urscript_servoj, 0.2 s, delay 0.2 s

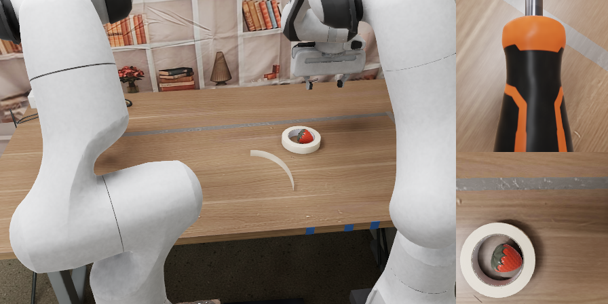R joints 38 28 -42 -111 25 130 28, 612 -260 199, -1 0 -100, 0 -100 0, 77. L joints 18 30 -7 -111 5 141 -69, 614 369 132, 0 0 -100, 85 53 0, 38. Camera -449 139 773, 80 -9 -59, -12 -99 -1
servoj([0.6657, 0.4961, -0.7370, -1.9436, 0.4348, 2.2679, 0.4825]) # right
rq_move(3) # right
servoj([0.3103, 0.5298, -0.1177, -1.9305, 0.0925, 2.4537, -1.2105]) # left
rq_move(129) # left

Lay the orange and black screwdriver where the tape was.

servoj([0.6656, 0.5001, -0.7370, -1.9424, 0.4350, 2.2728, 0.4858]) # right
rq_move(1) # right
servoj([0.3074, 0.4952, -0.1447, -1.9966, 0.1127, 2.4832, -1.1638]) # left
rq_move(147) # left
